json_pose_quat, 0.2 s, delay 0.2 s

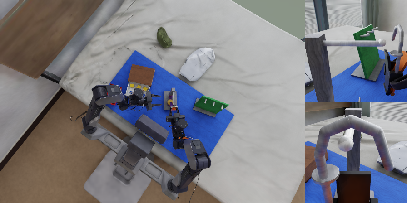R 375 -64 179, 71 51 -49, 59 -81 1, 37. L 362 45 204, 57 -74 -37, -79 -61 0, 50. Camera 208 -14 1204, 13 9 -99, 55 -83 -1
{"right": {"position": [0.375, -0.064, 0.179], "rotation": [0.153, -0.821, -0.268, -0.480], "gripper": 0.037}, "left": {"position": [0.362, 0.045, 0.204], "rotation": [0.247, 0.742, -0.366, 0.504], "gripper": 0.050}}

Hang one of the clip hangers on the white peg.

{"right": {"position": [0.407, -0.036, 0.174], "rotation": [0.152, -0.828, -0.263, -0.472], "gripper": 0.000}, "left": {"position": [0.363, 0.044, 0.204], "rotation": [0.247, 0.742, -0.367, 0.504]}}
